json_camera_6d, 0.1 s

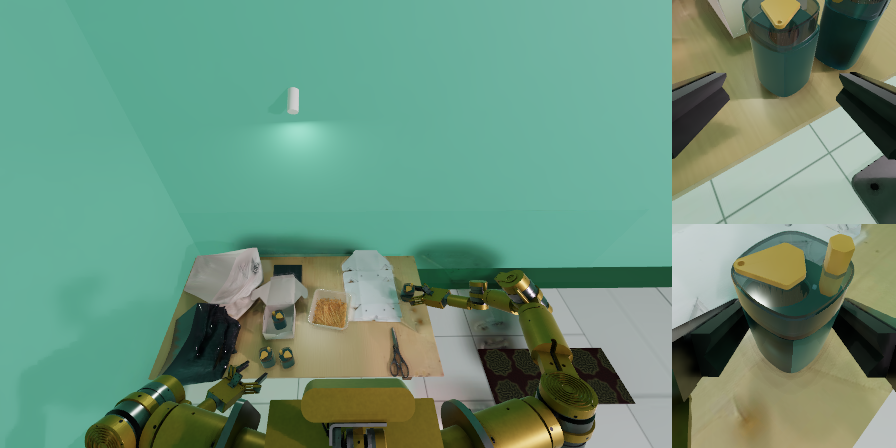R 351 337 1462, -55 6 83, 70 -52 50, 62. L -319 586 1197, 37 -3 93, 87 36 -34, 80. Camera 1333, 0 -69 -72
{"right": {"position": [0.351, 0.337, 1.462], "rotation": [-0.459, -0.853, -0.247, 0.695, -0.519, 0.497], "gripper": 0.062}, "left": {"position": [-0.319, 0.586, 1.197], "rotation": [0.323, -0.932, -0.164, 0.869, 0.361, -0.338], "gripper": 0.080}}

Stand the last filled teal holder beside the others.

{"right": {"position": [0.345, 0.328, 1.444], "rotation": [-0.464, -0.850, -0.249, 0.695, -0.524, 0.492], "gripper": 0.021}, "left": {"position": [-0.319, 0.586, 1.197], "rotation": [0.322, -0.933, -0.163, 0.870, 0.359, -0.339], "gripper": 0.080}}
